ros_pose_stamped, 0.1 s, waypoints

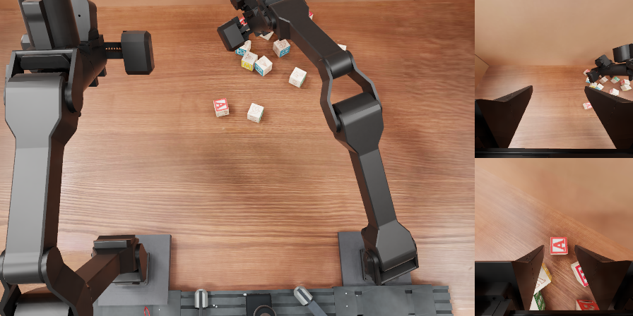R 580 7 43, 51 35 -79, 56 -83 0, 50. L 350 251 314, 76 -1 -65, -2 -100 0, 86. Camera -49 32 894, 31 0 -95, -2 -100 -1
right_pose: {position: {x: 0.5802, y: 0.0067, z: 0.0428}, orientation: {x: -0.905, y: -0.276, z: -0.309, w: 0.096}}
right_gripper: {position: 0.0499}
left_pose: {position: {x: 0.3497, y: 0.2506, z: 0.3144}, orientation: {x: 0.908, y: -0.006, z: 0.419, w: 0.005}}
left_gripper: {position: 0.0860}

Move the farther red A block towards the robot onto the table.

right_pose: {position: {x: 0.5895, y: 0.0129, z: 0.0301}, orientation: {x: -0.904, y: -0.278, z: -0.309, w: 0.098}}
right_gripper: {position: 0.0515}
